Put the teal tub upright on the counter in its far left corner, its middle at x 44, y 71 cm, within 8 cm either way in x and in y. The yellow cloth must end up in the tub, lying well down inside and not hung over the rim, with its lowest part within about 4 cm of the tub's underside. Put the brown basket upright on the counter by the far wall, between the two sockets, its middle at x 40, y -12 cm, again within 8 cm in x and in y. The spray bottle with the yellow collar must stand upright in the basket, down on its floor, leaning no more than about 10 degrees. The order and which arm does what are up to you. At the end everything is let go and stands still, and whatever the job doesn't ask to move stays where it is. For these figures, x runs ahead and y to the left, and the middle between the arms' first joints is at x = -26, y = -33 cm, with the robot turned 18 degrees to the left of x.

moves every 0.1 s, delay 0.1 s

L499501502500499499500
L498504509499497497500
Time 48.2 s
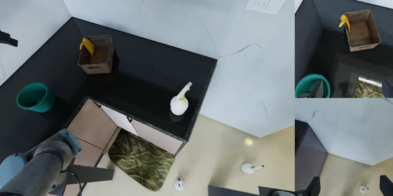C563 R651582313508588546599499486088 L379582353507588548599499487088

L496509520497493494500
L494515530496490492500
L493520538495486490500
L494526544494484488500
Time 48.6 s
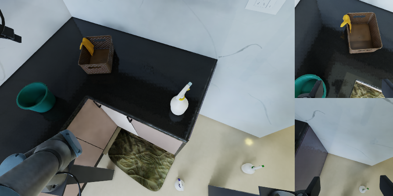C563 R651582313508588546599499486088 L377586360509589545600491496088

L497532550492482487500
L500538552491482487500
L503542552491481488500
L506545549491482489500
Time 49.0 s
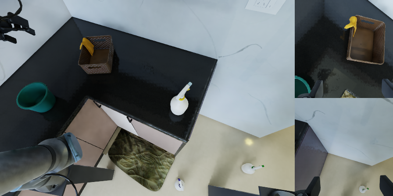C563 R651582313508588546599499486088 L376598378514591539595477520088

L508546545491483491500
L510544539491484492500
L510539532493486493500
L509531524495490495500
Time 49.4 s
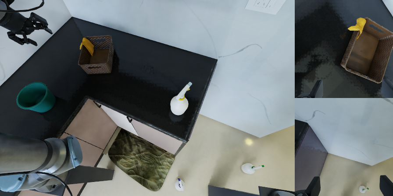C563 R651582313508588546599499486088 L379615393517593532585470543088

L506520515497494497500
L503508507498498499500
L501501502
hold
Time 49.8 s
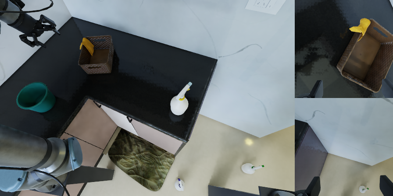C563 R651582313508588546599499486088 L380621398519594529580468551088

hold
hold
L500502505499498499500
L499506516497494498500
L497513531494489496500
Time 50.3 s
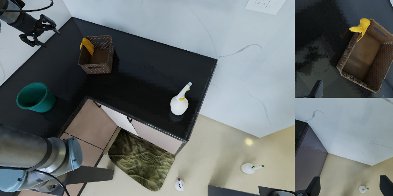C563 R651582313508588546599499486088 L380622400519594529579468552088

L497522546491484494500
L497532556489479492500
L500543562487476492500
L502551563486475493500
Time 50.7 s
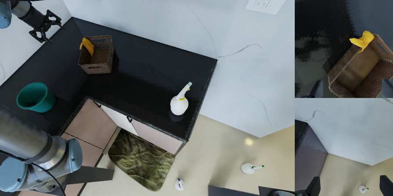C563 R651582313508588546599499486088 L379630417521595522564470571088

L505557560486476494500
L506559554486477495500
L507556544488480496500
L507546533490484497500
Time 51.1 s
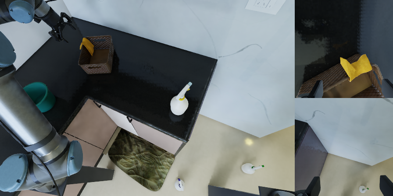C563 R651582313508588546599499486088 L381650438523597512537480591088

L505530520494490498500
L503514509497495499500
L501504502
hold
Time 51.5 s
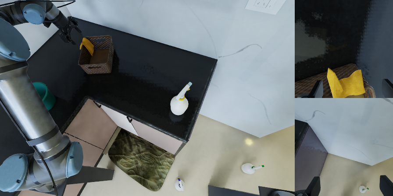C563 R651582313508588546599499486088 L382660445524597508525486596088

hold
hold
L501506499
L501512498
L502517498
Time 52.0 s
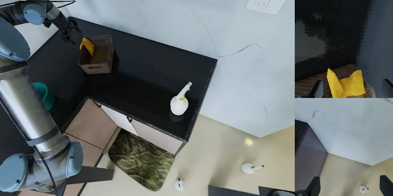C563 R651582313508588546599499486088 L383662445524597508525486596088

L502517498
L502517498
L502517497
L502516498
